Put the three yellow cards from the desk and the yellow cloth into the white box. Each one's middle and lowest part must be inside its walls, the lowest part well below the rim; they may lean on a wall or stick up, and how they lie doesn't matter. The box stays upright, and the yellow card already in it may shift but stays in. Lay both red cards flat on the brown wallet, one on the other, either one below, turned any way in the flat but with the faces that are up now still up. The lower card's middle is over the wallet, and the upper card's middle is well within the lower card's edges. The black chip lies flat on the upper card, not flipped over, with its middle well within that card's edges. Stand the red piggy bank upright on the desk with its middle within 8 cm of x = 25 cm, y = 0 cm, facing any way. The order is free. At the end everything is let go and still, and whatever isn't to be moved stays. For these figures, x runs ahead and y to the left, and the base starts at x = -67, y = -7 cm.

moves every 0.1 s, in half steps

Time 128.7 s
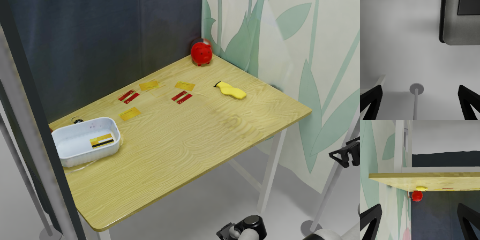C542 R642734472456562565418500443089e721756426 L553807414501600501557500418089e536721338

R493480493498498499500 L497472500500502500477 B500500501
R483456486498494496500 L496446502500504500477
R477442484496494495500 L493426503500504500488
R475440483496494495500 L499428502e519440487
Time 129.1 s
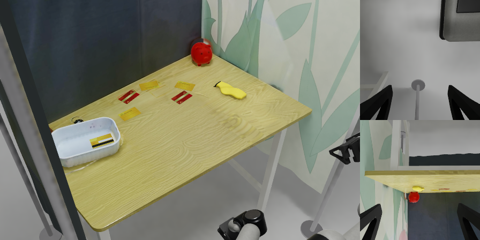C542 R640728470456565561419500441089e721749430 L551799414501600501556501417065e537715336

R477442481497492493500 L498432499500504500500e525438486
R477442481499492494500 L489428505
R471460482490490493500 L486428502500502500500
R473454483490492493500 L494428498498504499500
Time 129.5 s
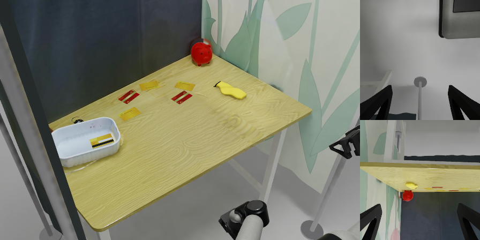C542 R636717466455568557422501437089e719735434 L551784415501600502553501415066e541703333

R476434478495494494500 L491422499
R478430479496494495500 L492418501500504500500e516410499
R477432481497492498500 L492418501e517408500
R486452485497496493500 L492444504
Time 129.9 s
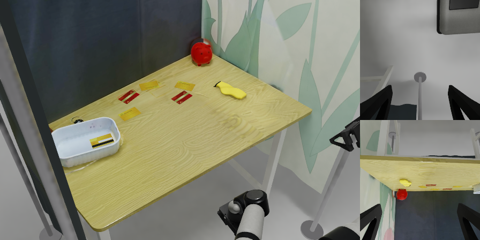C542 R633708464453570554425500434089e718724436 L549772414501600501552500415066e543690332

R484454484496496492500 L497444508500504500500
R481446482496494492500 L498440503
R478432479496494495500 L491426506498504499500
R477430477497494493500 L482422515500506500500e508422506
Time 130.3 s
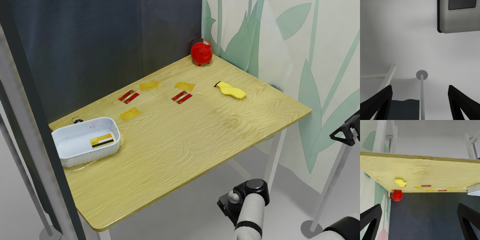C542 R629699460454574549427500432089e717710438 L547760416501600501550500414066e543678333

R479432478497492493500 L478426514e508422510
R479430478497492493500 L471430521500504500500
R479430478497494493500 L472434526500508500500
R476434478497494493500 L463444532500508500500
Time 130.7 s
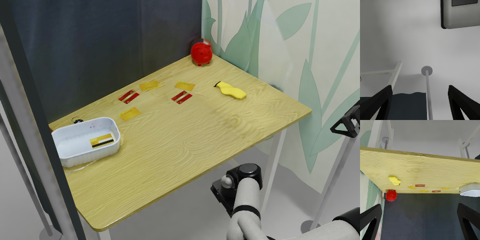C542 R625688457455578544430500428089e715695441 L541747420501600502547501412066e543667335

R477432477497492493500 L459452534497506500500
R479434478499492494500 L452468537497506500500
R479436478499494494500 L455476537498508499500
R478436479499494494500 L451482541500506500500
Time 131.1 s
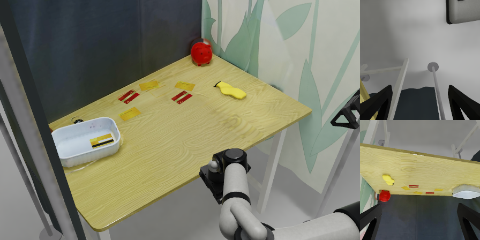C542 R621677453456581539434500425089e712681443 L531740428500600502544502410066e541665341

R477434477498494496500 L450490540497506500500
R479438478498494496500 L451494541497506500500
R479444481499494494500 L453494543498506499500
R479442481499492494500 L451494541498506499500
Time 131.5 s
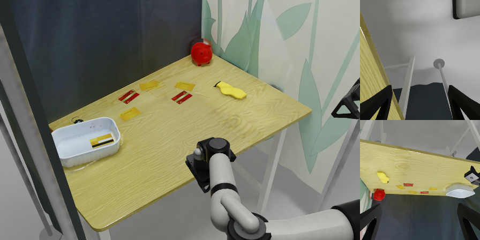C542 R617667450457583535436499423089e708669443 L521737435500600502542502409066e539667347

R478442479497492493500 L451496541497506500500
R486464485501496496500 L474502526
R488468486502496497500 L479502522498506499500
R488464486500494497500e491442467 L473500525498506499500
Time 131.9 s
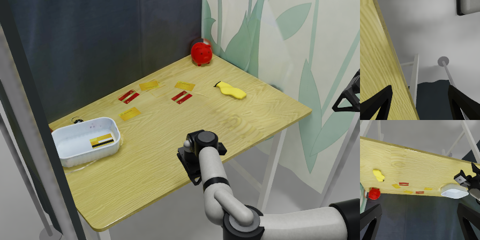C542 R614659448458586530440499420089e705658440 L513735442500600502539502408066e538670354

R486462488e490436461 L466498527
R492470484 L485504514
R493476483506496499500 L492504511e506496523
R493480493 L486502512497504500500e507494525
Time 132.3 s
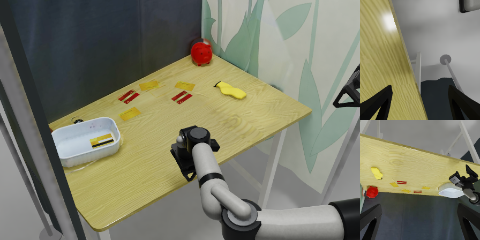C542 R613654446458585531441500419089e704651435 L509735445500600501538501408066e538671358

R492480494498498499500e491460467 L485496514
R493482493500496497500e494458464 L493494517
R495482489 L493498510
R495484489 L491502506
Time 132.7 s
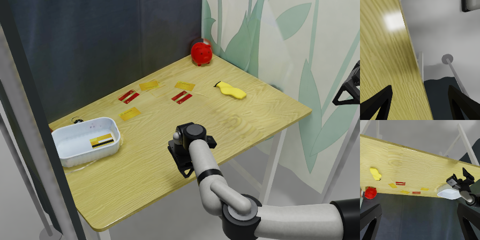C542 R612652445459586529442500419089e702645430 L506734448500600502538502407066e538671362

R496486492 L491502506
R495488494498498499500e494470467 L494502505498504499500e507492517
R495488494e493466461 L494504505e509490519
R496486495 L497500508
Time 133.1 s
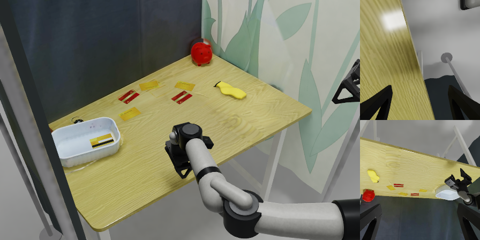C542 R611650445459587526442498418089e701641427 L504734448500600500537500407066e539670364

R499488492 L503496510
R498494499 L504500505
R498496499
R498496499
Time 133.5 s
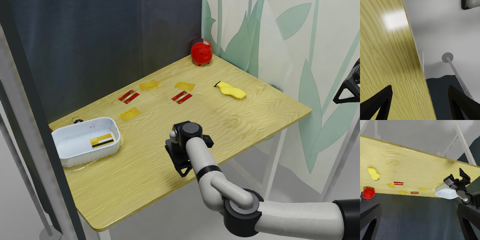C542 R611649444459587528443499418089e701640426 L504734449500600500537500407066e539670364

R500496500 L503502502
L503502502
hold
hold
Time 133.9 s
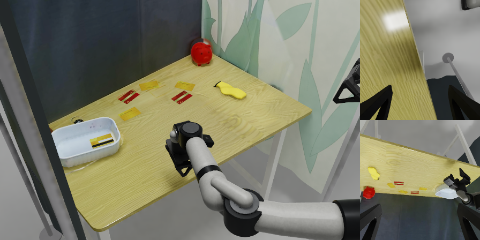C542 R611649444459587528443499418089e701640426 L504734449500600501536501407066e539670365

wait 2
B504503496
B508505491
B513508487
B516510486
B517511485
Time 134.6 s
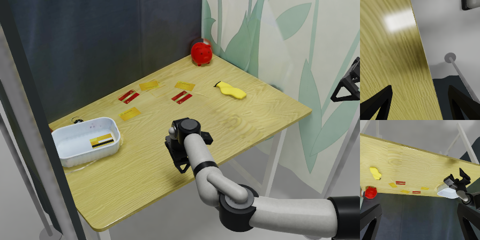C542 R610649446460587529441499419089e700640425 L503734454500600501534501406066e536670368

B517511485
B516511485
B516511485
B516511485
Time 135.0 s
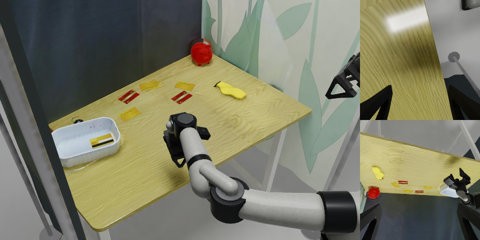C542 R608649449461587530438499421089e697640425 L501734460500600501531501405066e532670373

B516511485
B517511485
B517511485
B517511485
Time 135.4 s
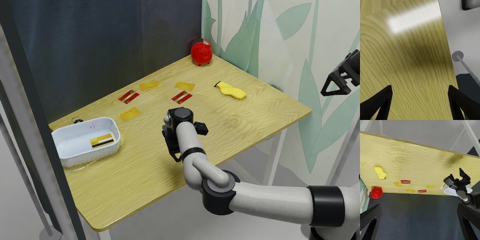C542 R606649452462587531436499423089e694640425 L500734466500600501528501404066e527670379

B516511485
B516511486
B516510486
B516510485
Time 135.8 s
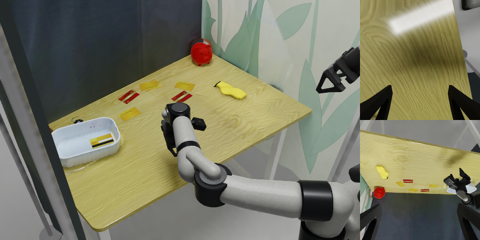C542 R604649454463587532434499425089e692640425 L499734471500600501525501403066e524670383

B517511485
B517511485
B517511485
B517511485
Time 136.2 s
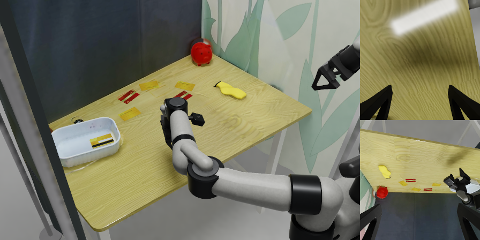C542 R602649457464587534431499428089e688640426 L497734479500600501522501402066e519670390

B516511485
B516511485
B516511485
B516511485
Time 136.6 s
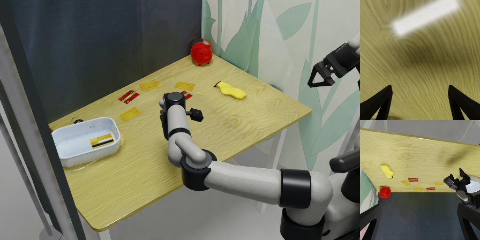C542 R600649460465587535429499430089e686640426 L496734485500600501519501402066e515670395

B516511485
B516511485
B516511485
B517511485
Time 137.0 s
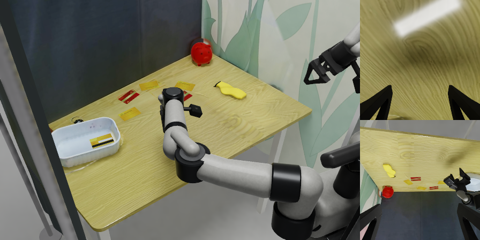C542 R599649463466587536427499432089e683640426 L496734490500600501516501401066e512670400

B517511485
B517511485
B517511485
B516511486
